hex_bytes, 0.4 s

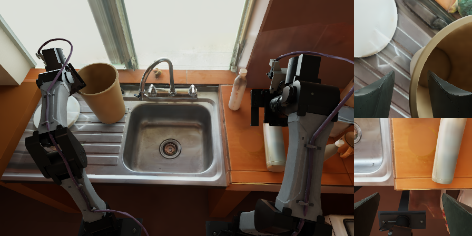R 263 547 348, 4 86 51, 100 -1 -5, 87. L -432 652 584, -36 69 63, 80 -12 59, 45. Camera 872, -2 83 56, 100 2 0

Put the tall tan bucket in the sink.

8008008008008008000008028037F77FF8077FE882
